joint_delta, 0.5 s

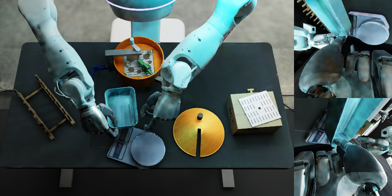R joints 80 -34 -1 63 -69 9 -10, 590 -97 114, -5 54 -84, -98 13 14, 0, tips -37 -94 191, -39 -99 193, -24 -78 97, -3 -79 92, 16 -86 82. L joints 96 -25 -25 76 -45 -17 -22, 573 6 149, 6 -58 -81, 95 29 -13, 31, tips -45 78 195, -45 119 195, -24 80 99, -4 81 93, 15 86 83. Camera 988 7 1223, -43 1 -91, 2 100 0

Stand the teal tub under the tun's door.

Rt500500500 L482597516374514581551498i500499500
